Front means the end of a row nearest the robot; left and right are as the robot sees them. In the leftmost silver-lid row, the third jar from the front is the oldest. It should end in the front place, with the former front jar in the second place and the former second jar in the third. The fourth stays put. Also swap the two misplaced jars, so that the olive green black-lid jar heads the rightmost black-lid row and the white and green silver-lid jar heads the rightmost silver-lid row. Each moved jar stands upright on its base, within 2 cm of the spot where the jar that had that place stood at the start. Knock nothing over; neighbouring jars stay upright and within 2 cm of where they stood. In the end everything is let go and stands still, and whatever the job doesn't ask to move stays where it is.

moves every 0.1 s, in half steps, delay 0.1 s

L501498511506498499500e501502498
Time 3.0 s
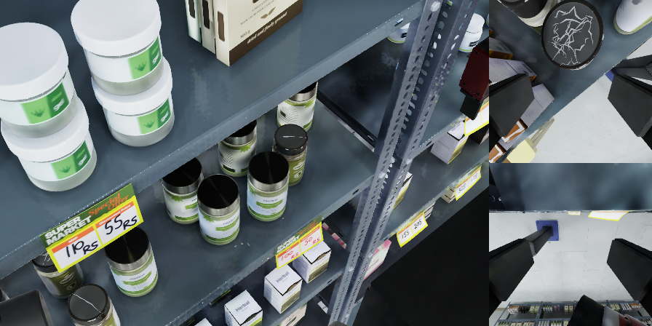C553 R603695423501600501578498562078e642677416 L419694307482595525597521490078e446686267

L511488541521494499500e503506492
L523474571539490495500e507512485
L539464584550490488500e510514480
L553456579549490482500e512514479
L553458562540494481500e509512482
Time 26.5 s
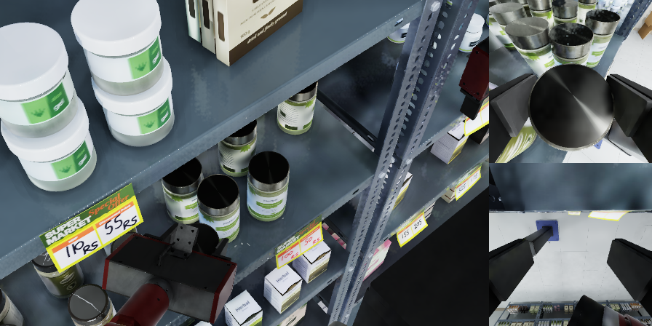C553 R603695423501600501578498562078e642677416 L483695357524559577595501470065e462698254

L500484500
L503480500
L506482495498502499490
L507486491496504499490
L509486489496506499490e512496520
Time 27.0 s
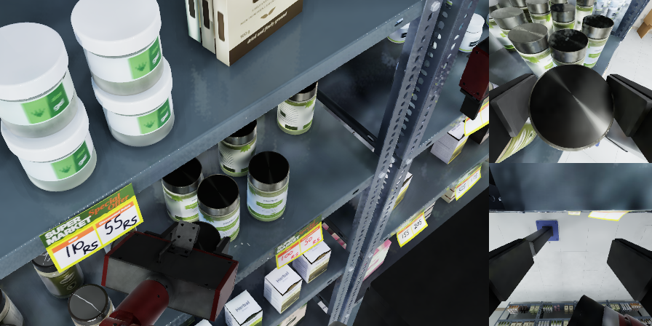C553 R603695423501600501578498562078e642677416 L484692356525561575595500469065e461697257

L506492495e516500512
L504496501
hold
hold
L524498511500506497490e509498515
L587492535501522496490e527492544
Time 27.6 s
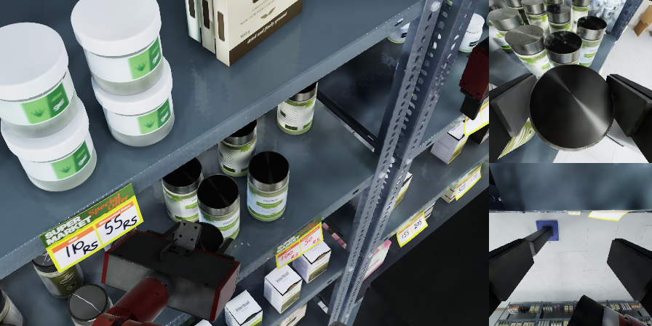C553 R603695423501600501578498562078e642677416 L485691355528562574594499466065e464696260

L653480551504538495490e549484571
L690472549505546494490e563476582
L681472532505542496490e560474572
L619478514504528501490e540480546
L548488504502512501490e515490519
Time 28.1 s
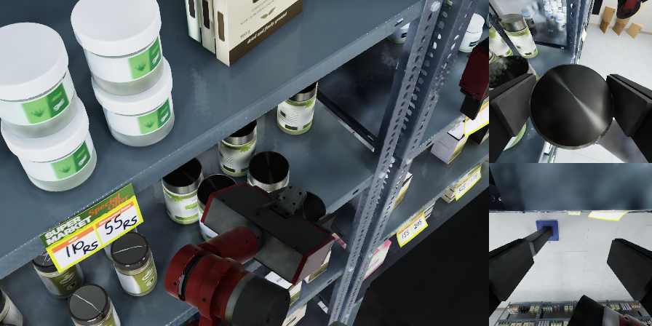C553 R603695423501600501578498562078e642677416 L524686365552559562578497437065e475692275

L509496502
hold
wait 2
L505500509e499498504
L514504531500498497490e492488519
L522508560498494496490e485476536
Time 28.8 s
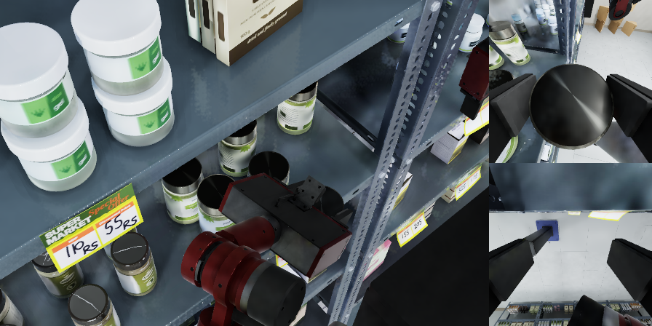C553 R603695423501600501578498562078e642677416 L528686367554558561576497435065e476689280

L519514583496490499490e482462552
L511516597498488503490e480452561
L496516606500484503490e479446560
L480514606502482504490e480444555
L466508595504482508490e485446549
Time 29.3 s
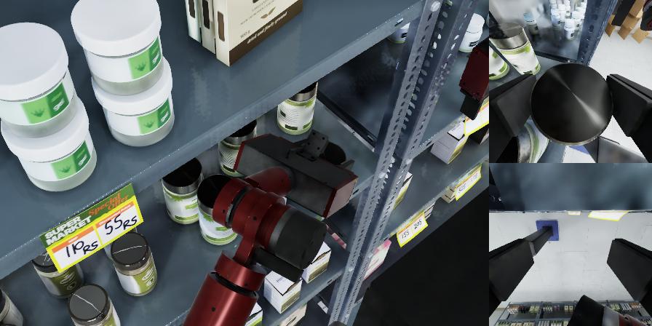C553 R603695423501600501578498562078e642677416 L531690392547559566583495445065e472679292

L464500576505484506490e489456537
L475498549505490504490e493472522
L489498517e498488509
hold
hold
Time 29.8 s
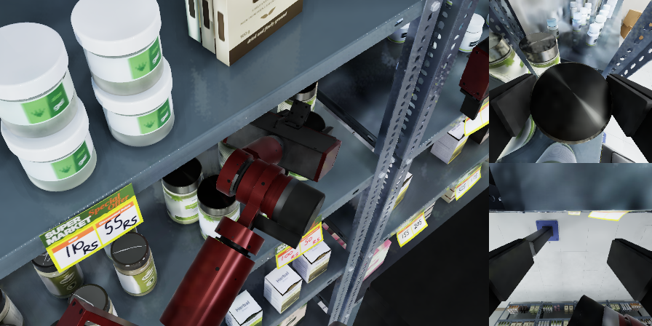C553 R603695423501600501578498562078e642677416 L525690406538558572588500453065e469671299

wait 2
L490504500499494502490
L478508498498486503490
L476510499499486502490
L478510498500488500490e525524484
L484514498500490500490e528524484
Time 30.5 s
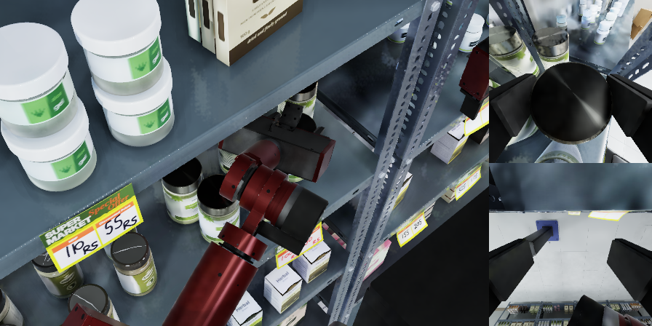C553 R603695423501600501578498562078e642677416 L520692406530559575592501462065e470673298

L498520496
L498516499
L497512500
L498508499500500500514e512506494
L498504499500500500514e512506497
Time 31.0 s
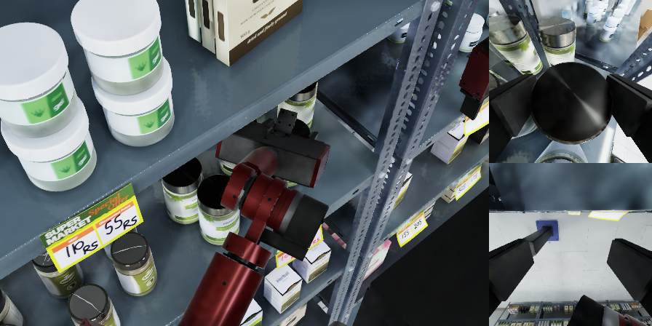C553 R603695423501600501578498562078e642677416 L519695406528559576593501464069e473676295

L503502500500500500505
hold
hold
hold
L500492503
L502482504
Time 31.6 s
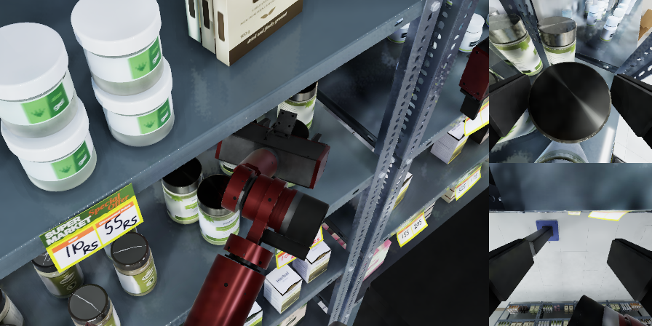C553 R603695423501600501578498562078e642677416 L519695406528559576593501464078e475677295

L502476507
L502476507
L504478505503500500500
L504478505
L502478504
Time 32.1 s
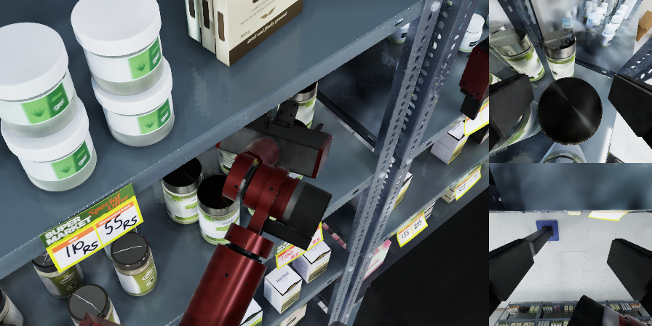C553 R603695423501600501578498562078e642677416 L519690407528558576593501464078e475674297

L502476507501500498500
L502486504
L500496500
hold
hold
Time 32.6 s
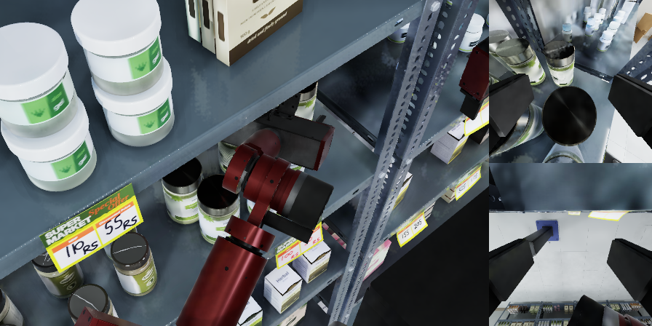C553 R603695423501600501578498562078e642677416 L520686408529558576593501464078e474673298

hold
L471498511504496498500e495504496
L399492533509486495500e477508490
L315492546512474494500e458512482
L265496538514468495500e450514476
L274502519514470498500e452514473
L347508505508478499500e468510480
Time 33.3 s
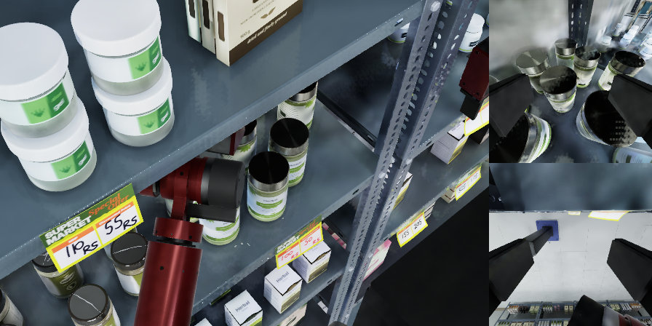C553 R603695423501600501578498562078e642677416 L480684416515548587598500482078e467675294

L438506498503492500500e488504493
L488502499
hold
hold
hold
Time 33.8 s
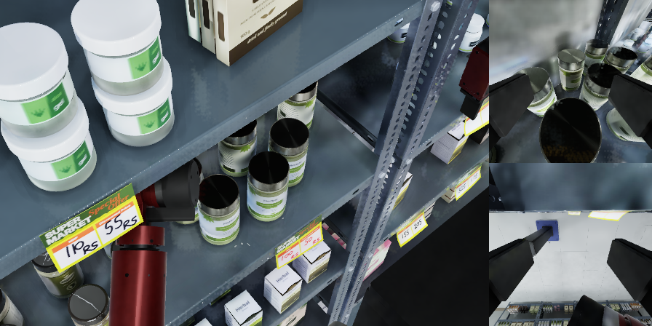C553 R603695423501600501578498562078e642677416 L466685417510545589599500489078e463677292

L498508496497500500500
L499518492
L497520490
L497522490
L499522489497500500500
L499522489
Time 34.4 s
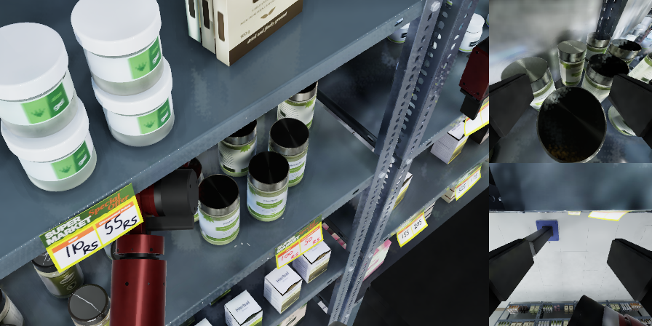C553 R603695423501600501578498562078e642677416 L465689414510546588599500489078e464679290

L497518490497500500500
L499516492
L499512494
L499510494497500500500
L500504497499500502493
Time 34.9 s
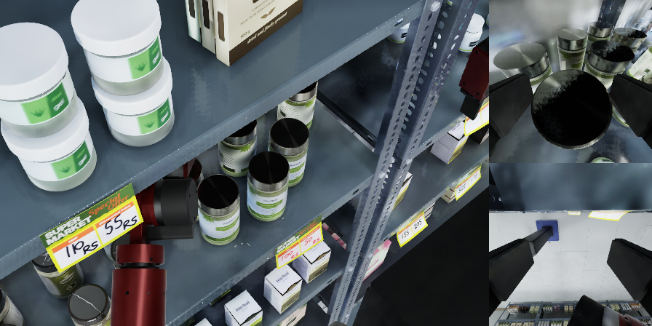C553 R603695423501600501578498562078e642677416 L465693412510548587599500489078e464680288

L500500500500500500493
L500500500500500500486
L500500500500500500486
L500500500500500500486
L500500500500500500493
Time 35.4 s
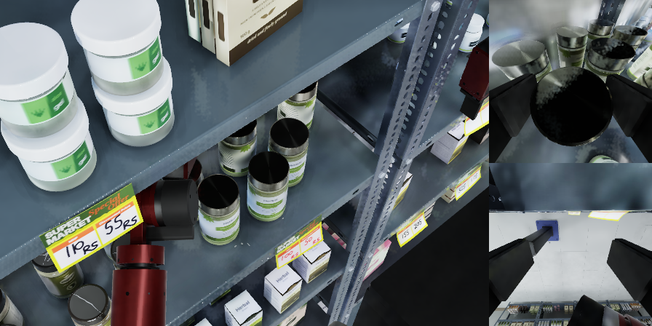C553 R603695423501600501578498562078e642677416 L465694412510549587599500489065e464680288

L500500500500500500493
L498488499500500500493
L498478499
L498484496503500500490
L498492493506498499490
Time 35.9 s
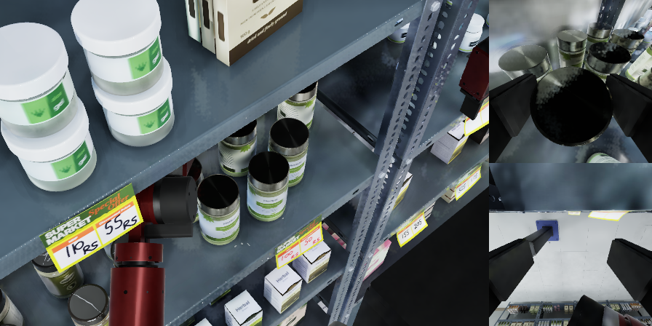C553 R603695423501600501578498562078e642677416 L465691412510548587599500489065e463680288

L496498492
L497500490501498498490
L496498492504498498490
L498500493
L496502495506496499490
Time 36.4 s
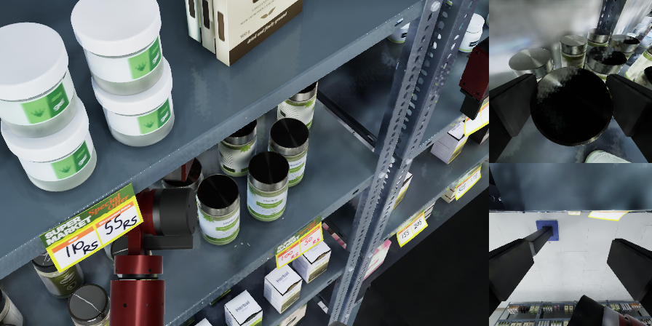C553 R603695423501600501578498562078e642677416 L464690410509545589600500490065e464683285

L497500498508492499490
L498502496508492499490
L498500496510492497490
L498502496507494498490
L502498491514490498490
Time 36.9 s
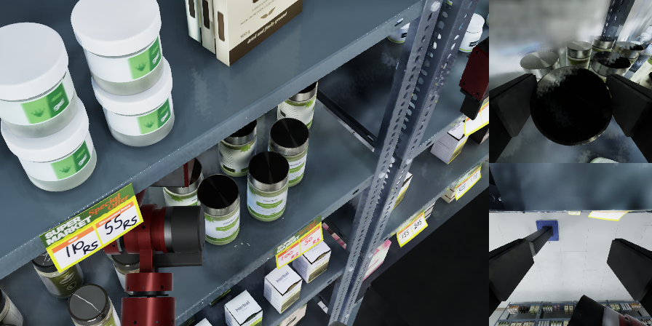C553 R603695423501600501578498562078e642677416 L463690409503538593600500497065e467687281

L501490488522484497490
L507502491512490497490
L508506496
Le493500499
Le490500500
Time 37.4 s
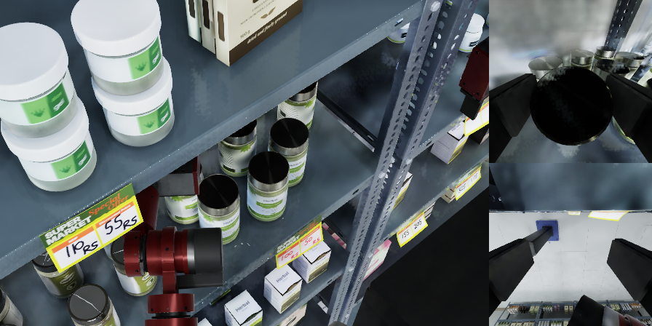C553 R603695423501600501578498562078e642677416 L463689407496528596600498505065e474691277

hold
hold
hold
hold
L500492500502502501490e490500500
L505468496506504502490e480500497
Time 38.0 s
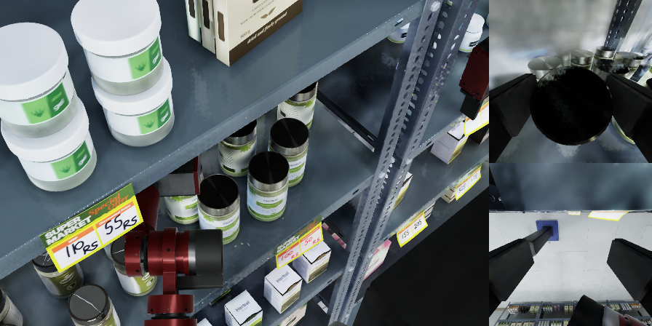C553 R603695423501600501578498562078e642677416 L464688407496527596600499504065e472691276

L513440490513508503490e466500491
L526422482518514504490e453500486
L542414472519518505490e441498482
L562416457519522505490e433494476
L578430442515528504490e427492471
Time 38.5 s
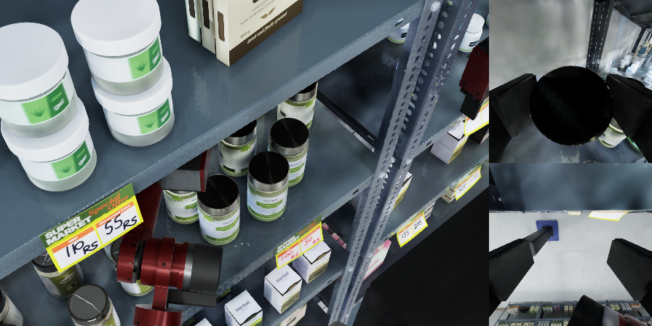C553 R603695423501600501578498562078e642677416 L473670402508513599600501492065e461690273

L592450427510532503490e425486467
L599472415505534504490e427484463
L601494403499536504490e431482462
L594510399496534502490e437480461
L578522403493528499490e447482464
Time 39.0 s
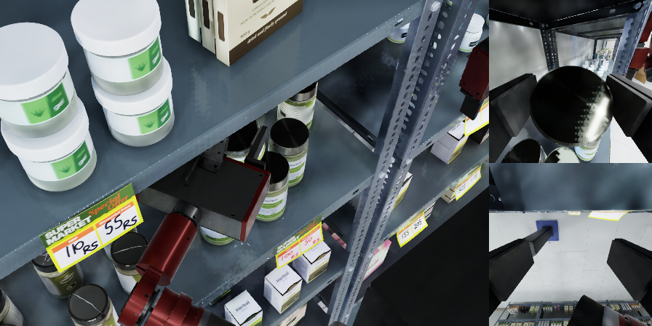C553 R603695423501600501578498562078e642677416 L500660380539508592592503460065e443687264

L561526415490524500490e458484470
L544522433492518501490e470486477
L525516461494510501490e483492486
L508508486e494496495
hold
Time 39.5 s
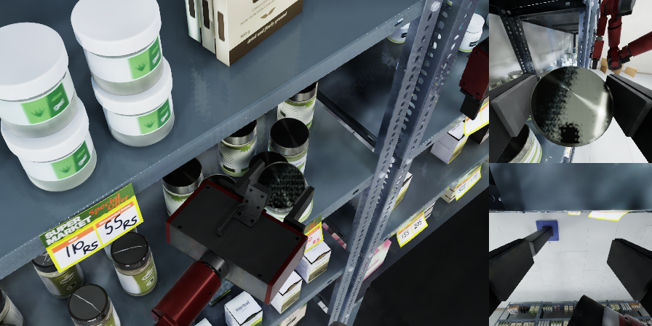C553 R603695423501600501578498562078e642677416 L513665362554513583584500445065e434683258

hold
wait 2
L497506500497498500490e503502500
L489524504490492503490e514512498
L478546506482484506490e526522495
L470562502475478506490e536528493
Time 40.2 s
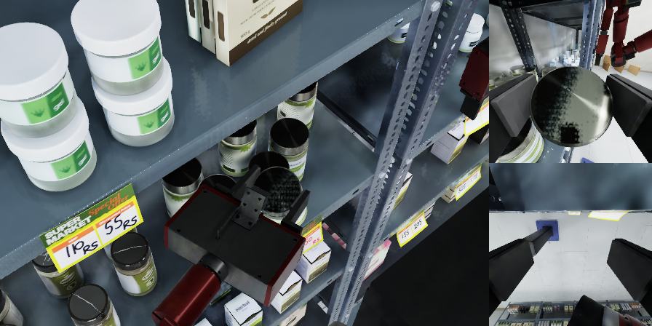C553 R603695423501600501578498562078e642677416 L510670363550520585586499449065e436685257

L462570496471474505490e542530492
L460568489471474505490e543530490
L461562485472476503490e541526489
L468550483477480500490e535520491
L483530486487488500490e521512493
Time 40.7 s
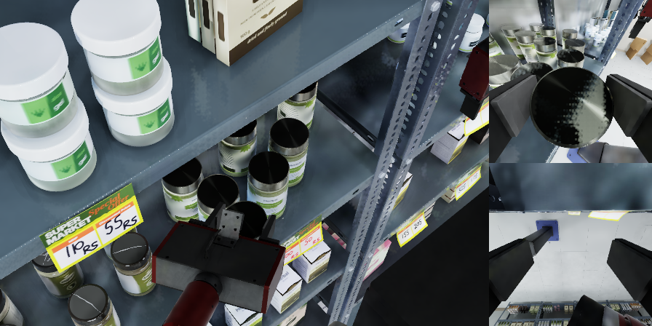C553 R603695423501600501578498562078e642677416 L499687361528545585596494472065e446692255

L495512494494496501490e510504497
hold
hold
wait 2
L490500500502496501490
L477502500500492503490
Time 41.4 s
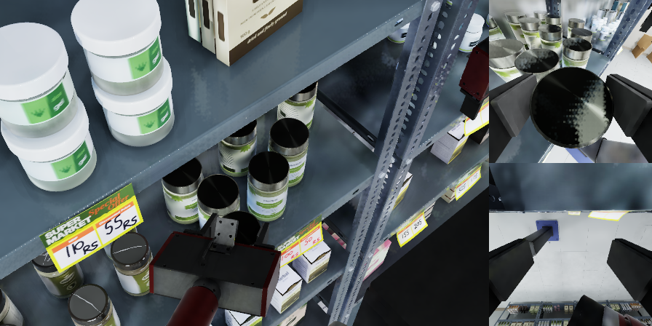C553 R603695423501600501578498562078e642677416 L497690360524548584597493477065e448693254

L474504498500492503490
L472502496500492503490e519512485
L472504496499490504490e524514486
L475506496500490503490
L475506496500492503490
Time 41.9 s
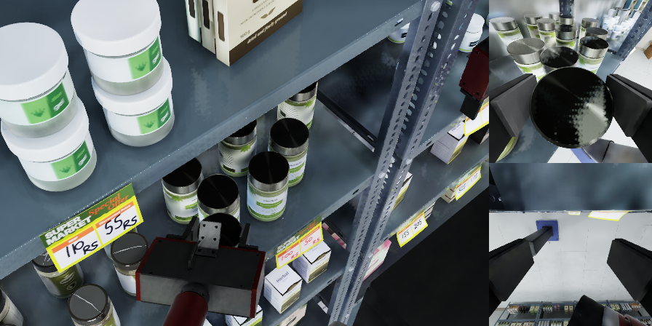C553 R603695423501600501578498562078e642677416 L490691359515548586599497485065e451695252

L474506495500492503490
L474504495500492503490
L475504493498490503490e519508489
L482510496499494502490e523512487
L492518497500498500490
